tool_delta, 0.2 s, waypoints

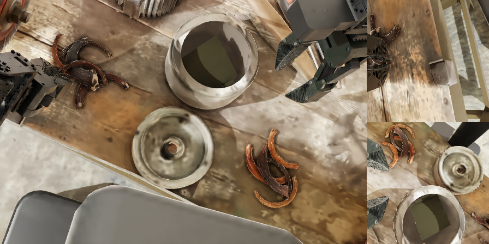R 292 719 213, -25 94 -21, -26 15 96, 44. L -72 820 234, 29 88 37, -79 0 61, 6. Camera 840, 17 97 19, 99 -17 0

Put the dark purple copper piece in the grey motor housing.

R502485510504499482495 L489497486501500501494
